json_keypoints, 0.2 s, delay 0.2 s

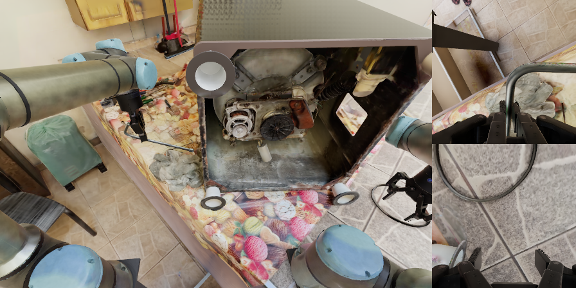R 132 -598 114, -7 21 -97, -98 -19 3, 72. L 436 229 204, -28 -13 -95, 94 15 -30, 11. Camera -121 2 717, 70 -5 -72, -8 -100 0
{"right": {"points": [141.3, -623.1, 230.7, 177.4, -589.2, 112.1, 87.2, -606.8, 115.3]}, "left": {"points": [469.3, 243.7, 318.3, 450.0, 230.9, 199.6, 421.1, 226.2, 208.7]}}

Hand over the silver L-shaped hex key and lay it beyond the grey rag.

{"right": {"points": [120.7, -749.8, 218.7, 166.2, -714.8, 101.1, 64.1, -735.5, 101.6]}, "left": {"points": [544.2, 281.2, 238.8, 551.0, 239.9, 125.9, 531.9, 234.3, 128.6]}}
